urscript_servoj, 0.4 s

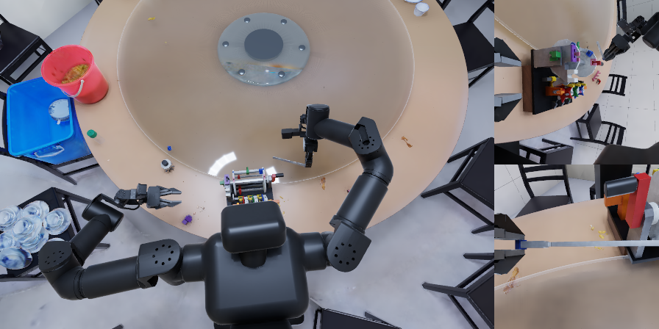R joints -104 -39 133 -85 -42 40 85, 369 -289 171, -64 3 -77, 75 -17 -64, 12. L joints -74 97 -114 -105 49 -33 -60, 255 290 218, 0 -91 -42, -100 0 0, 33. Camera 10 4 1258, 33 -1 -94, -9 -100 -2
servoj([-1.8115, -0.6754, 2.3152, -1.4799, -0.7305, 0.7031, 1.4886]) # right
rq_move(227) # right
servoj([-1.2994, 1.6924, -1.9875, -1.8297, 0.8605, -0.5824, -1.0447]) # left
rq_move(177) # left

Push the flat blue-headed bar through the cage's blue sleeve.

servoj([-1.8237, -0.5446, 2.3666, -1.4894, -0.6315, 0.6280, 1.5810]) # right
rq_move(255) # right
rq_move(173) # left
